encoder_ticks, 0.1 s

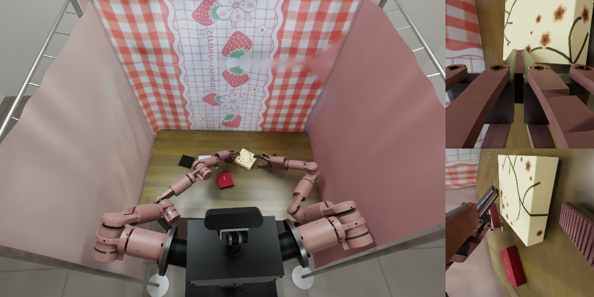R joints -74 107 148 -81 45 95 -12, 514 -191 52, 42 78 -47, -22 -41 -88, 73. L joints -123 -115 120 -54 -10 29 83, 566 -81 47, 48 -70 -54, -51 28 -81, 0. Camera -191 27 1330, 53 -1 -85, -5 -100 -1
1211,3265,3733,1128,2557,3134,1913,73,652,736,3408,1439,1934,2381,2994,0

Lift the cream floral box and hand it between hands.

1216,3267,3732,1124,2552,3135,1922,74,645,746,3432,1456,1928,2359,2972,1
